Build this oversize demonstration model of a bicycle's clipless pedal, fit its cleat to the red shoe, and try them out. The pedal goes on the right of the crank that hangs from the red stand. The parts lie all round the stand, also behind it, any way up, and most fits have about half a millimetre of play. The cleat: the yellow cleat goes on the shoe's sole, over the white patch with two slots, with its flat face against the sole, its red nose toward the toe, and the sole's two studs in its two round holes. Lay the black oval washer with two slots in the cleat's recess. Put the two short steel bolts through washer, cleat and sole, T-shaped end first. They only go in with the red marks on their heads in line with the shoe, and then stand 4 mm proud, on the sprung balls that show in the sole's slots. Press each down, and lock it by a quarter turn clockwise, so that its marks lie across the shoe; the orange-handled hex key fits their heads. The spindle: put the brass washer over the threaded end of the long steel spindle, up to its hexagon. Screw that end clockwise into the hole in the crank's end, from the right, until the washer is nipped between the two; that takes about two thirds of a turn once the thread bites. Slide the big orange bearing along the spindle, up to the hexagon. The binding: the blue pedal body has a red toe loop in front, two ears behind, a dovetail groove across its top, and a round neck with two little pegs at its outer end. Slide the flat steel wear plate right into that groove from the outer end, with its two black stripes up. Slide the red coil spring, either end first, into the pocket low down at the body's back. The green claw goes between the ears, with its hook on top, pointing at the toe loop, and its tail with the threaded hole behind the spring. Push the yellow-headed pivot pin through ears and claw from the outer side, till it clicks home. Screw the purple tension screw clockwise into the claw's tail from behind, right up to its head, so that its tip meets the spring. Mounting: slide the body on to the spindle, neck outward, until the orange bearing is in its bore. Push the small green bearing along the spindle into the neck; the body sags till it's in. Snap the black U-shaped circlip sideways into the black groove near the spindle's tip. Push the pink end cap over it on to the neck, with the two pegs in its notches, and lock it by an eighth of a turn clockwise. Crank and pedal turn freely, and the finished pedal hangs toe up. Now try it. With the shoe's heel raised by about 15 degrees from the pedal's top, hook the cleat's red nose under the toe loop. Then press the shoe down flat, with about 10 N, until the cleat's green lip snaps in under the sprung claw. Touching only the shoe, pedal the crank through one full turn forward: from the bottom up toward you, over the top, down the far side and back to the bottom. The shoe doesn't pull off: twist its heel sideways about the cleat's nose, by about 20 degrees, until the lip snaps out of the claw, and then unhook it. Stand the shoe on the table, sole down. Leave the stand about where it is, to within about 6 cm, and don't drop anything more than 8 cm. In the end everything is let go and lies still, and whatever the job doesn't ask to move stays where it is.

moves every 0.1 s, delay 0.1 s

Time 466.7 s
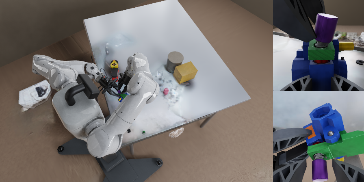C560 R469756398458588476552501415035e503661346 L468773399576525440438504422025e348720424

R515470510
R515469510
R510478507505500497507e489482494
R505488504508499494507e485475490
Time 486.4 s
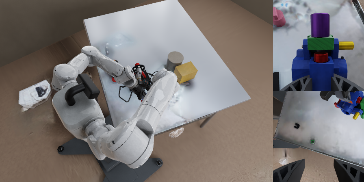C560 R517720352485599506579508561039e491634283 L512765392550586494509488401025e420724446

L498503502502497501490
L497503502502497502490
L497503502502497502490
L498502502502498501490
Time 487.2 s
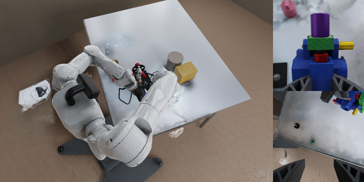C560 R517720352485599506579508561039e490633283 L510768394546589503518494402025e423722445

L498502502
L499501501501498501490
L499501501
L499501501501499500490
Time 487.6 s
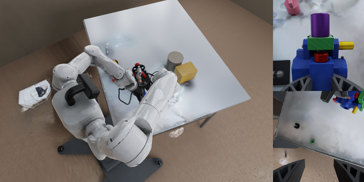C560 R517720352485599506579508561039e490633283 L509768394545589506520496402025e424722445

L499502502502499501490
Re496497503 L498502502502499501490
Re496497503 L498502501501498501490
L498502502502498501490
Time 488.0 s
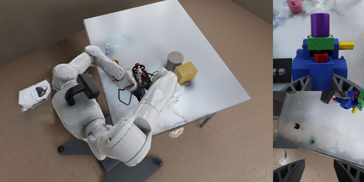C560 R517720352485599506579508561039e490632284 L508769395543590509522499402025e425722445

hold
hold
Le501495502
Le501495502
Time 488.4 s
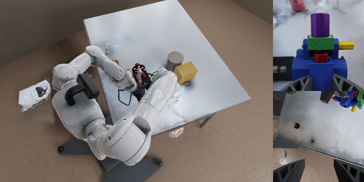C560 R517720352485599506579508561039e489632284 L508770395542590510523500403025e425722444

hold
hold
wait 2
L500500502
L499500503
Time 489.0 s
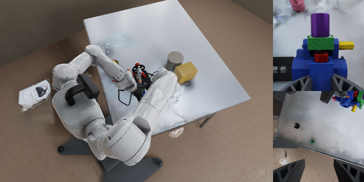C560 R517720352485599506579508561039e489632284 L508770395543590510523500403025e425721445

L499500504
L499499504
L499499503
L500499502
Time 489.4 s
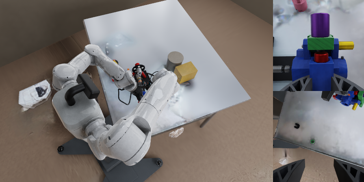C560 R517720352485599506579508561039e489632284 L507770397542590511524500403025e424720445

L500499502500500499490
L500499503
L499499503
L499500502
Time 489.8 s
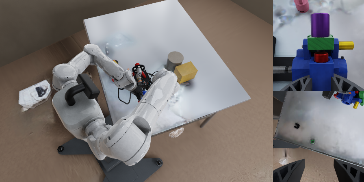C560 R517720352485599506579508561039e489632284 L507770398543590511524500403025e423720446

L499500502500501499490
hold
L498500502
L499499502
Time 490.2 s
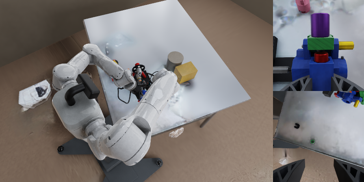C560 R517720352485599506579508561039e489632284 L507770399544589511523500403025e422720447

L499499503
L499500503
L499500503
L499500502
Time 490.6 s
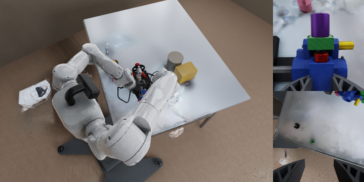C560 R517720352485599506579508561039e489632284 L506770401544589511523500403025e420720447

L499499502
L499499502
L500500503
L499500503
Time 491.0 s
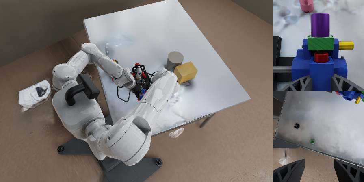C560 R517720352485599506579508561039e489632284 L506770402544589511523500403025e419720447

L499500504
L499500502
L499499502
L500499502
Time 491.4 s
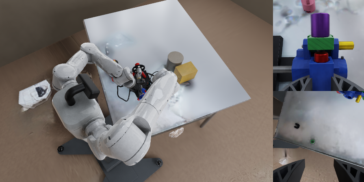C560 R517720352485599506579508561039e489632284 L506770403544589511523500403025e418719448

L499500503
L499500503
L499500504
hold
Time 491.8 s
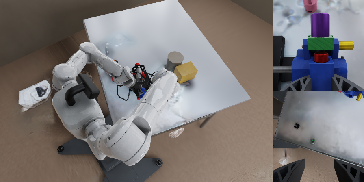C560 R517720352485599506579508561039e489632284 L505770404544589511523500403025e417719448

L499499502
L499499502
L499500503
L499500503
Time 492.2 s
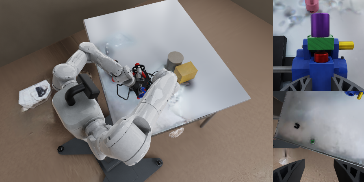C560 R517720352485599506579508561039e489632284 L505770405544589511523500403025e416719449

L499500503
Le498505499
L500500502e498505499
L499500502
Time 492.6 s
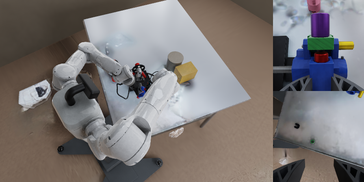C560 R517720352485599506579508561039e489632284 L505770407544589511523500403025e415719449

L499500503
L499500503
L499500503
L500500502
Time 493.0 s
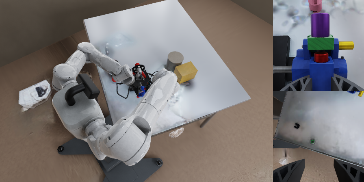C560 R517720352485599506579508561039e489632284 L504770408544589511523500403025e414719449

L500499502
L499499503
L499500504
L499500504
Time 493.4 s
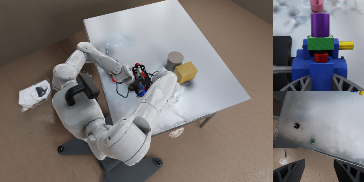C560 R517720352485599506579508561039e489632284 L504770409544589511523500403025e413719449

L499500503
L500500502
L500500502
L499500503
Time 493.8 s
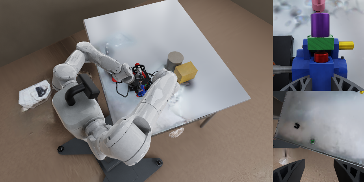C560 R517720352485599506579508561039e489632284 L504770410544589511523500403025e412719449

L499500504
L499500504
L499500504
L499500503
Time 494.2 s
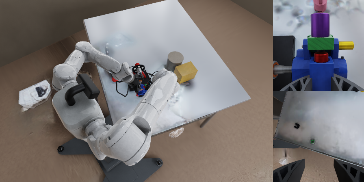C560 R517720352485599506579508561039e489632284 L504770411544589511523500403025e411718450

L500500503
L500500503
L499500504
L499500503
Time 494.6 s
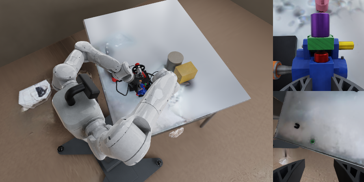C560 R517720352485599506579508561039e489632284 L503770413544589511523500403025e409718450

L499500503
L499499502
L499499503
L499500503
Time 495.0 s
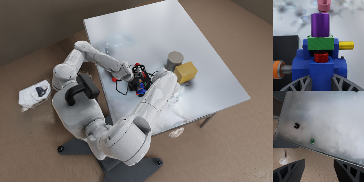C560 R517720352485599506579508561039e489632284 L503770414544589511523500403025e408718450

L499500503
L499500504
L500500504
L500500503
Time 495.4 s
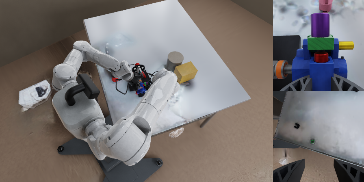C560 R517720352485599506579508561039e489632284 L503770415544589510523500403025e407717450

hold
hold
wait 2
L500500501
L499499503
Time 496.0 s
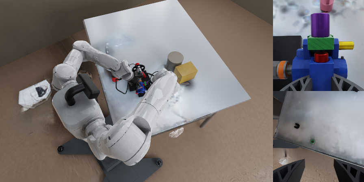C560 R517720352485599506579508561039e489632284 L503770416544589510523500403025e407717450

L499499504501499500490
L500500502
L500500501
L499500502
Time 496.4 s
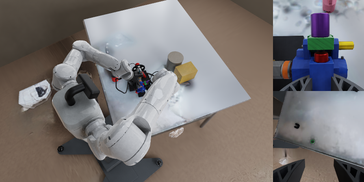C560 R517720352485599506579508561039e489632284 L502770417544589512524501403025e406717451

L499500503
L499500503
L500500502
L500500503
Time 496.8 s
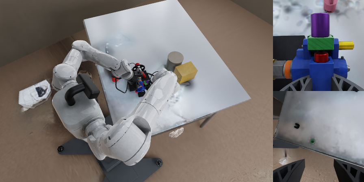C560 R517720352485599506579508561039e489632284 L502770418544589512524501403025e406717451

L499500503
L499500503
L499500503
L500499504
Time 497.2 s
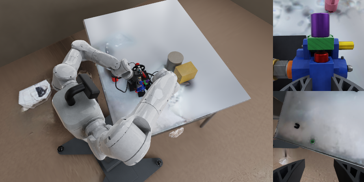C560 R517720352485599506579508561039e489632284 L502770419544589511524501403025e405717451

L499499504
L500499504
L500499503
L500499503
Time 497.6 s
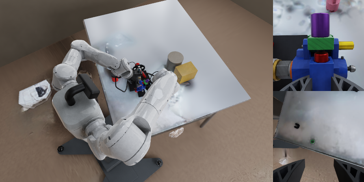C560 R517720352485599506579508561039e489632284 L501770420544589511524501403025e404716451

L500499503
L500499503
L500499502
hold
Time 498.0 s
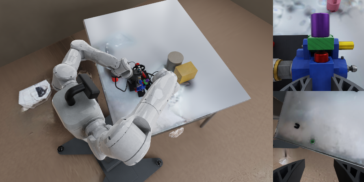C560 R517720352485599506579508561039e489632284 L501770420544589511524501403025e404716451

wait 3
R499506499499499498500
R498512498498498497500
R497512497498498498500
R498512498498498498500
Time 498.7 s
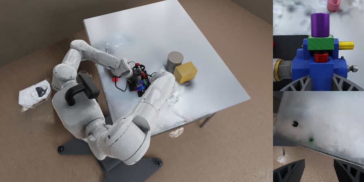C560 R517723352488599505578506562039e489632285 L501770420544589511524501403025e403716451

R498514497498498497500
R497515497497497497500
R497515497497497498500
R497515497498497498500
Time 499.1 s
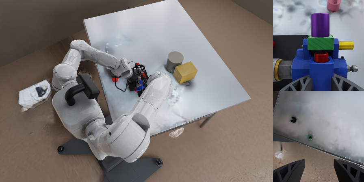C560 R517728351492600502576505565039e489632286 L501770420544589511524501403025e403716451

R497516496498497497500
R497511497498498498500
R497511497498498499500
R498513498498497498500
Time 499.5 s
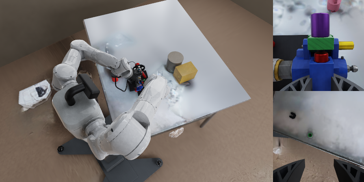C560 R516733350495600500574504567039e490632288 L501770420544589511524501403025e403716451

R497515497498497498500
R497515497498497498500
R497515496498496498500
R497516496498496498500
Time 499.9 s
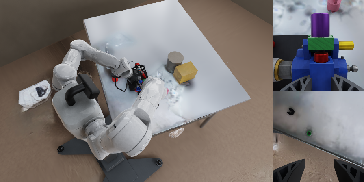C560 R515738350498600498572503569039e491632290 L501770420544589511524501403025e403716451

R497516497498497499500
R497511497498498499500
R497511497499497499500
R497513497499496499500
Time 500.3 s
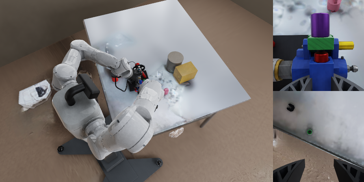C560 R515744349501600496569502573039e492632293 L501770420544589511524501403025e403716451

R496515497499496499500
R497515497499496499500
R497515496498496499500
R497515497498496499500
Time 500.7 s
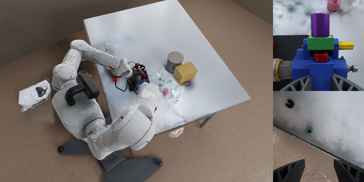C560 R514749348504600495565501576039e494633295 L501770420544589511524501403025e403716451

R496515497499496499500
R497511497499497500500
R497511497499496500500
R498514498500496500500
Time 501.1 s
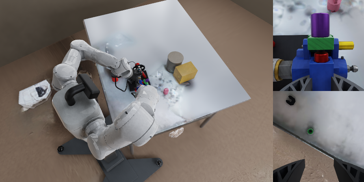C560 R513754347505600494561501579039e496634298 L501770420544589511524501403025e403716451

R496516496499496500500
R496515496499496500500
R496515496499495500500
R497515496500495500500
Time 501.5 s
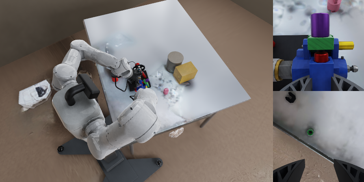C560 R513760346507600494556501583039e499635301 L501770420544589511524501403025e403716451

R496516496500496500500
R496511497499497501500
R497511496499497501500
R498513497500496501500
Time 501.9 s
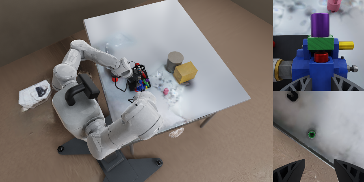C560 R512765346507600495551501586039e501637304 L501770420544589511524501403025e403716451

R496515496500496501500
R496515496500496501500
R496516496500495501500
R497516496500495502500
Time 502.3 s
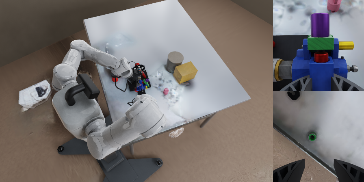C560 R511771345507600496546500589039e504639306 L501770420544589511524501403025e403716451

R496515496500496502500
R497511497
R497510498500497501500
R498511497500496501500
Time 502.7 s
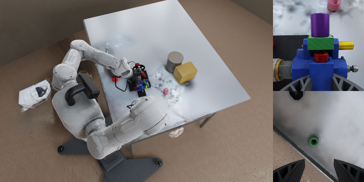C560 R510776344505600497541500591039e507642309 L501770420544589511524501403025e403716451

R497512497500497502500
R498511497500497502500
R499509498
R498508498500498501500
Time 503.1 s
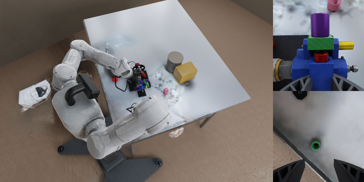C560 R510780343504600498537501593039e510645311 L501770420544589511524501403025e403716451

R498508498501497501500
R499507499
R498507498500499501500
R498506499
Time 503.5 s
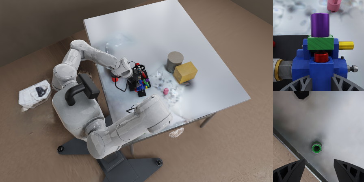C560 R509783343503600499534500594039e511646312 L501770420544589511524501403025e403716451

R499505499500498501500
R500505499
R499505499
R499504499500499500500
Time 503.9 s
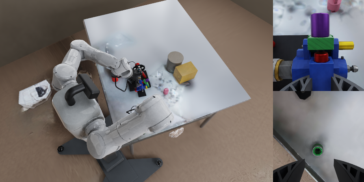C560 R509785343502600499532500595039e513648313 L501770420544589511524501403025e403716451

R500503499
R500504499500499501500
R499504499
R499504499500499501500
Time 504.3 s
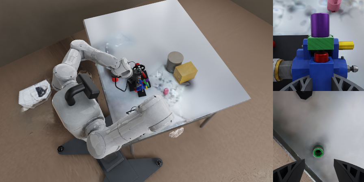C560 R509787342501600499531500595039e513649314 L501770420544589511524501403025e403716451

R499504499
R499504499501499500500
R500504499
R499504498500499501500
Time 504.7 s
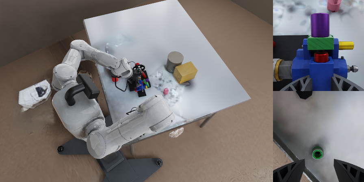C560 R509788342501600500530500596039e514650314 L501770420544589511524501403025e403716451

R499503499
R499502500
hold
hold
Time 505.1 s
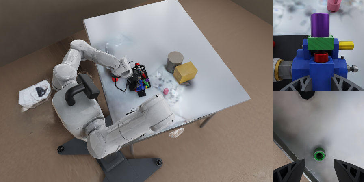C560 R508789342500600500529500596039e515650315 L501770420544589511524501403025e403716451

hold
R500504500
R500508500
R500506500
R500506499
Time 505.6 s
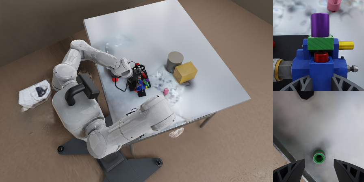C560 R508791342500600500529500596039e516652315 L501770420544589511524501403025e403716451

R501507500
R500507499
R500507500
R500506500
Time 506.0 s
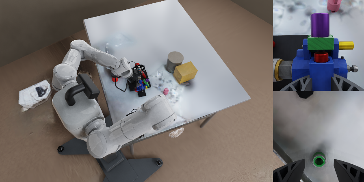C560 R508793342500600500529500596039e517654317 L501770420544589511524501403025e403716451

R500505500
R501505500
R500503500
R500503500
